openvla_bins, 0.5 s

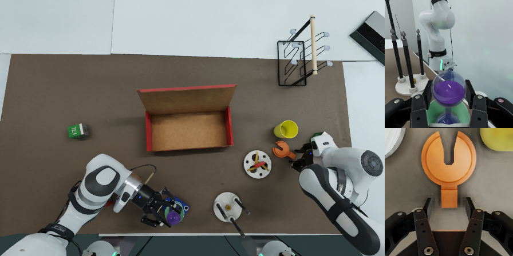R 459 130 869, -11 9 99, 53 -83 14, 55. L -68 325 698, 79 61 7, -59 79 -17, 53. Camera 882, 2 -15 -99

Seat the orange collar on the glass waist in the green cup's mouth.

127 128 128 128 127 127 42 128 128 128 128 128 128 35
